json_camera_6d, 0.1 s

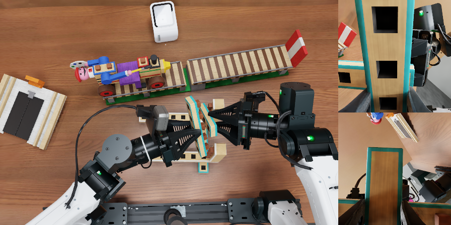R 102 19 662, -94 -9 32, 12 81 58, 31. L 55 40 645, 93 -35 11, 29 51 -81, 31. Camera 910, 1 -31 -95
{"right": {"position": [0.102, 0.019, 0.662], "rotation": [0.315, -0.582, 0.750, 0.120, 0.808, 0.577], "gripper": 0.031}, "left": {"position": [0.055, 0.040, 0.645], "rotation": [-0.225, -0.784, -0.579, 0.291, 0.513, -0.807], "gripper": 0.031}}

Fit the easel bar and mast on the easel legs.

{"right": {"position": [0.101, 0.019, 0.665], "rotation": [0.314, -0.573, 0.757, 0.117, 0.815, 0.568], "gripper": 0.000}, "left": {"position": [0.055, 0.040, 0.645], "rotation": [-0.225, -0.784, -0.578, 0.290, 0.513, -0.808], "gripper": 0.000}}
